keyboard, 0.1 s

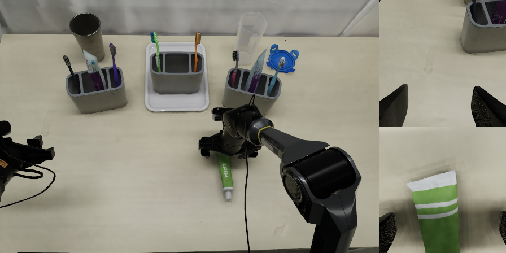R 143 861 322, 0 100 0, 100 0 -2, 98. L -334 685 276, -7 70 71, 100 0 9, 57. Camera 879, 4 90 42, 100 -5 0

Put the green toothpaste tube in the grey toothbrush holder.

R> s1
